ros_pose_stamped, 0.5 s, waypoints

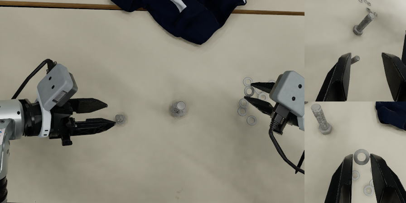R 329 -167 86, 42 69 -59, 86 -50 2, 18. L 298 91 96, 8 -87 -48, -76 -37 54, 35. Camera 241 10 683, 13 0 -99, -3 -100 0
right_pose: {position: {x: 0.3292, y: -0.1674, z: 0.0857}, orientation: {x: -0.769, y: -0.450, z: -0.398, w: 0.217}}
right_gripper: {position: 0.0183}
left_pose: {position: {x: 0.2982, y: 0.0912, z: 0.0961}, orientation: {x: 0.790, y: -0.341, z: 0.245, w: 0.447}}
left_gripper: {position: 0.0352}

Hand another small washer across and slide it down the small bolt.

right_pose: {position: {x: 0.3034, y: -0.0778, z: 0.1594}, orientation: {x: -0.562, y: -0.465, z: -0.614, w: 0.300}}
right_gripper: {position: 0.0000}
left_pose: {position: {x: 0.3146, y: 0.0599, z: 0.1395}, orientation: {x: 0.693, y: -0.186, z: 0.207, w: 0.665}}
left_gripper: {position: 0.0356}
